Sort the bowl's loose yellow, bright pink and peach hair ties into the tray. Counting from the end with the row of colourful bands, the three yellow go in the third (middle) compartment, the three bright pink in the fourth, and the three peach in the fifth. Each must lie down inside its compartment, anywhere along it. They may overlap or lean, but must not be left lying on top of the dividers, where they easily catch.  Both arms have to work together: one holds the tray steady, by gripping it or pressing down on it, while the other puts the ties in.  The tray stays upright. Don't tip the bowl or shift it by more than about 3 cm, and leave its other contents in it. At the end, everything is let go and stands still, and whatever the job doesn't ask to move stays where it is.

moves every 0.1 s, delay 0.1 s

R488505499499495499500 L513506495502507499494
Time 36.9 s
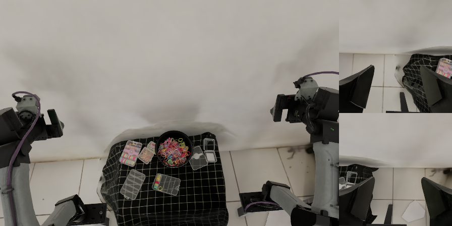C557 R609670362492558581599499511087 L385672348490554583599504509087

R477509497498490498500 L527512490503515498494
R478509497498490498500 L527511490504515498500
R475509495499489498500 L533507490507519498494
R473509494499487497500 L538507491508522498494
R477507494500489497500 L533506494507520498500
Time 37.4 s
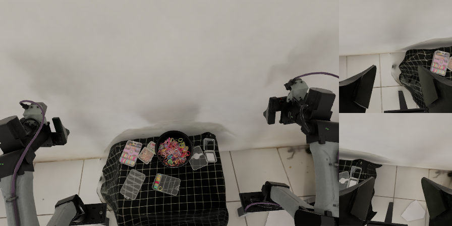C557 R601675362482562577597500523087 L393678343504554584600501495076

R476506494501488496500 L535505493508521498494
R474507494501487496500 L538506493509523497495
R478504496501489496500 L533506493508520498500
R477504497501488496500 L536505492508522498494
R475506497501487496500 L538505491510523497494
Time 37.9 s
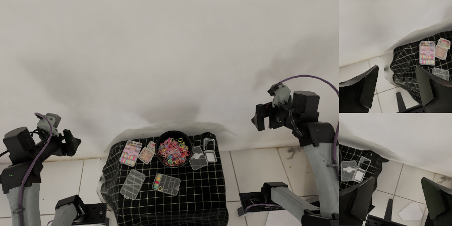C557 R591678360471564571592499539087 L404683339524549584596498474069

R479506498501489497500 L533505493508520498500
R477508499501489496500 L535506491508521497494
R474508500501488496500 L538505490510523497495
R477506501502489497500 L532505492508519497500
R477507503502489497500 L534507490508521497494
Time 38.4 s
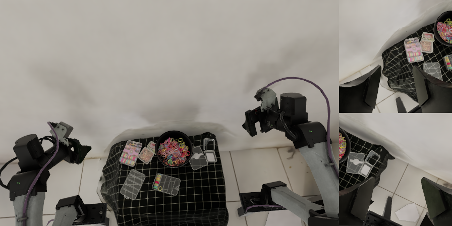C557 R580683357461567562584498555087 L417689334546544577587496451060

R475507504502488497500 L536505490510522497494
R477505504503489497500 L531504491509519497500
R475507504502488497500 L533505489508520497494
R473507503502487497500 L535505489509521496494
R477505504503489498500 L531504490508519497500
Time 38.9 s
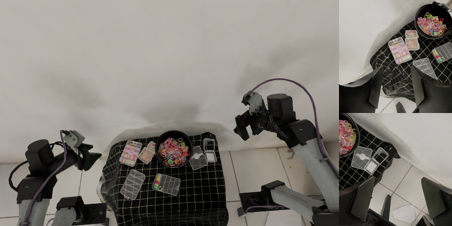C557 R571687356454570554575498566087 L429693330564537567573497432049

R475507503503488498500 L532506489508519496495
R473507503502486498500 L534505489510521495495
R476505503502488498500 L529503490508518495500
R474506503502487499500 L529503490508519495494
R471505501502484500500 L532501489510520494494
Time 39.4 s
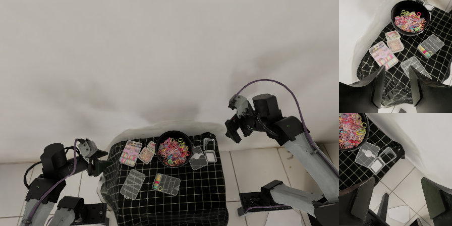C557 R563691356450573546565497576087 L439699325578532553556499417042

R465506500502481500500 L538508485509525494491
R462509498500479500500 L540510484509527494494
R462507498501479500500 L538508487509526493491
R462505498501478501500 L537507487510527493494
R458505498502480502500 L534505488511527492491
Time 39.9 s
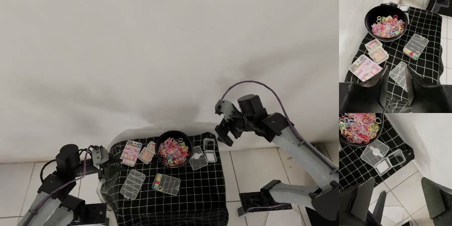C557 R554698355446577533550498587087 L452706320591527530531500405029

R453505499503481503500 L532502488513527492494
R460499500504486504500 L523497490512520492500
R460500501503486504500 L522497489512521492494
R458502502503486504500 L522498488512523492494
R462500502503487504500 L519499489510520493500
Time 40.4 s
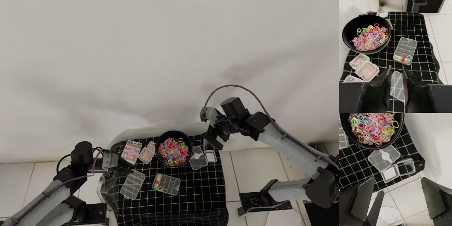C557 R540705353443580519532500595087 L462710316598520504503507400017

R460504500502485504500 L525506486508518494500
R458505500502483504500 L531505483509517493500
R463501501502486504500 L526504485508514494500
R465503500502486504500 L526509488506509495500
R468502499502486504500 L528510490506505495500
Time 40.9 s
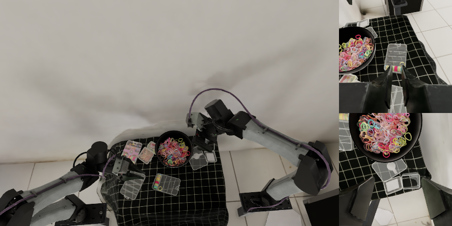C557 R531712352443581510519502598087 L471716312597518486485510402017

R465502499501485505500 L532516487504504496500
R470500499501487504500 L525512493503500497500
R473500499501489504500 L520507500504499496500
R475498499501490505500 L517505503504499495500
R475498499501490505500 L515509500503500496500
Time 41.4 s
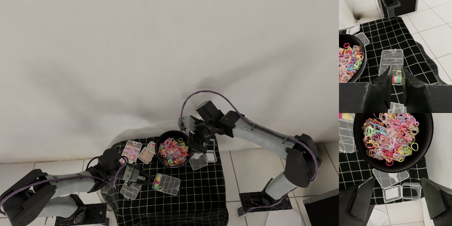C557 R523716352442582502507503600087 L481723307596517480478513403017

R477498499501491504500 L513509499502500497500
R479497499501491504500 L511505499503501497500
R480496498501492504500 L509504499502500497500
R482496498501493504500 L508503499502500497500
R482496498500493504500 L508503499
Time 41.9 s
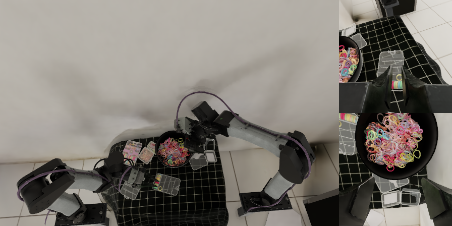C557 R520718352443582499502503600087 L484727306596516478475514404017

R482496499500493504500 L507504499501501498500
R482497499500493504500 L507505499
R484496498500494504500 L506502499
R486495497500495504500 L505499500
R487494498500495504500 L504496501
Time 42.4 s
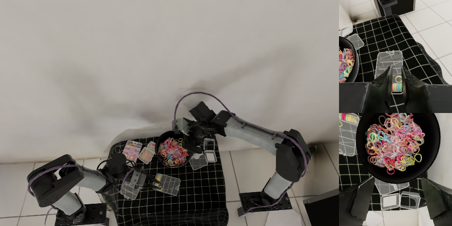C557 R518719351443582496499504600087 L486730305596515476474515405017

R487494499501496504500 L504497502
R487494499501496504500 L504498501
R488494499501496504500 L504498501
R489495499500496503500 L503499501
R493496500500498502500 L502499502
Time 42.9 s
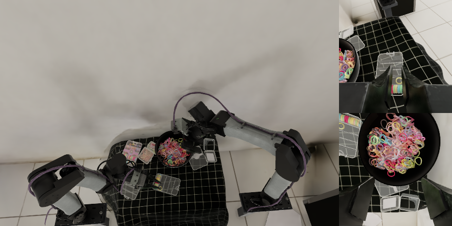C557 R516718351441580495496503600087 L486730305596515477474516405017

R497499500 L502498502
L501498501
hold
hold
hold
